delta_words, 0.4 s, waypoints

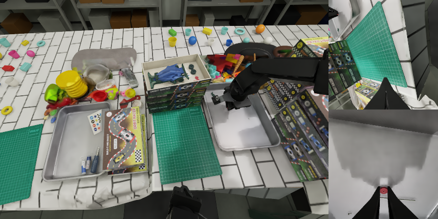R 278 552 331, 0 100 0, -23 0 97, 12. L 52 483 14, 18 74 64, -21 67 -71, 0. Base. Camera 567, -1 86 50, 100 1 0

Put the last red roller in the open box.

R right 1 up 29 near 7 tipnear 2 cw 1 tipright 1 close 8 L right 0 B500500500
